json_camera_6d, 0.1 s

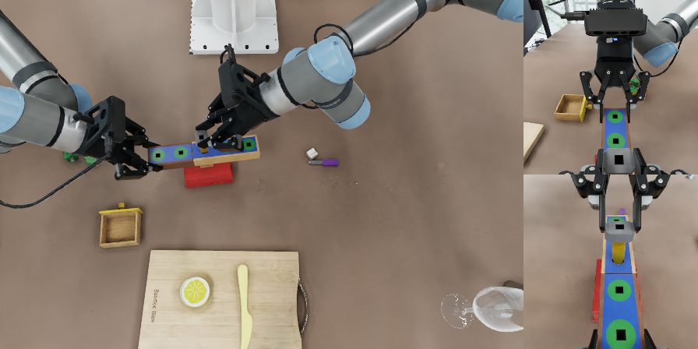R -233 -37 774, 61 22 76, 15 91 -38, 49. L -121 -79 720, -79 35 51, -16 -91 38, 36. Camera 803, 4 -39 -92
{"right": {"position": [-0.233, -0.037, 0.774], "rotation": [0.780, -0.349, -0.520, 0.153, 0.911, -0.382], "gripper": 0.049}, "left": {"position": [-0.121, -0.079, 0.720], "rotation": [-0.594, -0.222, -0.773, -0.157, -0.911, 0.382], "gripper": 0.036}}

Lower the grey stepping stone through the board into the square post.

{"right": {"position": [-0.233, -0.037, 0.774], "rotation": [0.780, -0.349, -0.520, 0.154, 0.911, -0.382], "gripper": 0.008}, "left": {"position": [-0.121, -0.078, 0.723], "rotation": [-0.596, -0.223, -0.771, -0.155, -0.911, 0.383], "gripper": 0.000}}
